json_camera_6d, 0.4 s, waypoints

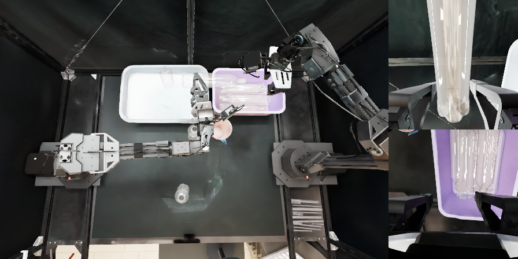R 259 -154 655, -3 33 94, 2 -94 33, 59. L 6 -162 610, -5 -98 18, -4 18 98, 50. Camera 857, 3 -18 -98
{"right": {"position": [0.259, -0.154, 0.655], "rotation": [-0.999, -0.033, -0.022, 0.024, -0.944, 0.329], "gripper": 0.059}, "left": {"position": [0.006, -0.162, 0.610], "rotation": [0.998, -0.039, 0.047, -0.039, 0.184, 0.982], "gripper": 0.050}}

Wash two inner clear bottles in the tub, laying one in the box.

{"right": {"position": [0.157, -0.162, 0.597], "rotation": [-1.000, -0.026, -0.016, 0.024, -0.994, 0.102], "gripper": 0.059}, "left": {"position": [0.006, -0.162, 0.609], "rotation": [0.998, -0.039, 0.042, -0.034, 0.185, 0.982], "gripper": 0.025}}
